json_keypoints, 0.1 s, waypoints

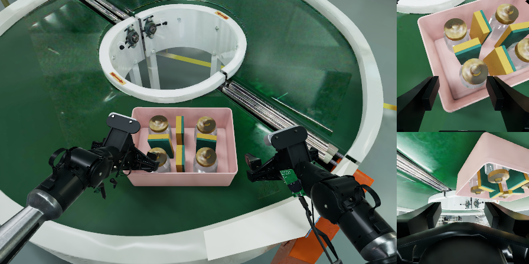R 361 -164 195, 74 29 -61, -36 93 0, 69. L 392 142 147, 61 -23 -75, -36 -93 0, 70. Camera 16 5 756, 58 -2 -81, -1 -100 2
{"right": {"points": [272.4, -198.7, 268.6, 377.0, -206.0, 195.1, 344.9, -122.6, 195.5]}, "left": {"points": [318.9, 169.8, 237.4, 376.2, 99.5, 146.8, 408.6, 183.9, 146.8]}}

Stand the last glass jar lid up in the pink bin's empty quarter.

{"right": {"points": [273.2, -198.0, 269.0, 377.4, -206.9, 194.8, 345.2, -122.1, 194.8]}, "left": {"points": [277.1, 236.5, 263.4, 354.5, 171.0, 184.8, 375.7, 259.2, 184.5]}}
